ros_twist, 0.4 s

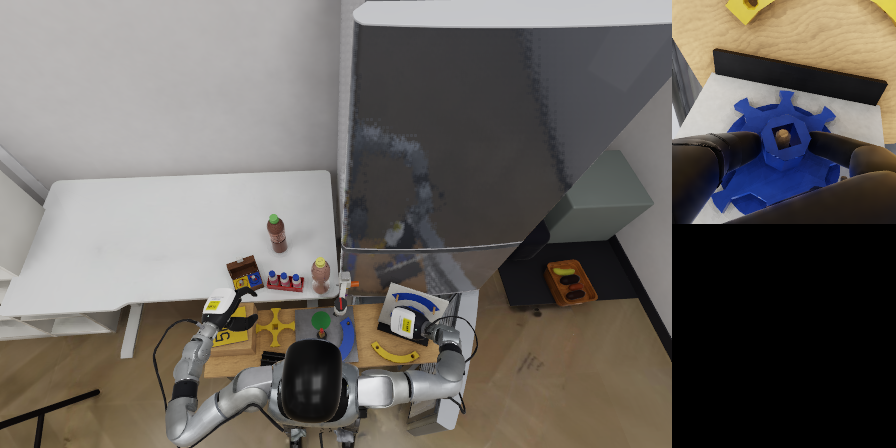R 268 -298 6, 30 -20 -93, 16 97 -16, 35, tips -19 97 190, -19 145 197, -18 100 111, -38 101 108, -57 105 101. L 261 217 145, 28 -70 -66, 96 13 27, 53, tips 10 88 195, 11 157 199, 12 102 112, 31 108 109, 50 113 101. Camera -126 -32 1278, 53 0 -85, 4 -100 2

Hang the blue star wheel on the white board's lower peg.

right_twist: {linear: {x: 0.007, y: -0.001, z: 0.000}, angular: {x: 0.01, y: 0.00, z: 0.00}}
right_gripper: {position: 0.000}
right_thumb: {thumb_x: 0.000, thumb_y: 0.000, thumb_z: 0.000}
right_index: {index_x: 0.000, index_y: 0.000, index_z: 0.000}
right_middle: {middle_x: 0.000, middle_y: 0.000, middle_z: 0.000}
right_ring: {ring_x: 0.000, ring_y: 0.000, ring_z: 0.000}
right_little: {little_x: 0.000, little_y: 0.000, little_z: 0.000}
left_twist: {linear: {x: 0.000, y: 0.000, z: 0.000}, angular: {x: 0.00, y: 0.00, z: 0.00}}
left_gripper: {position: 0.060}
left_thumb: {thumb_x: 0.000, thumb_y: 0.000, thumb_z: 0.000}
left_index: {index_x: 0.000, index_y: 0.000, index_z: 0.000}
left_middle: {middle_x: 0.000, middle_y: 0.000, middle_z: 0.000}
left_ring: {ring_x: 0.000, ring_y: 0.000, ring_z: 0.000}
left_little: {little_x: 0.000, little_y: 0.000, little_z: 0.000}
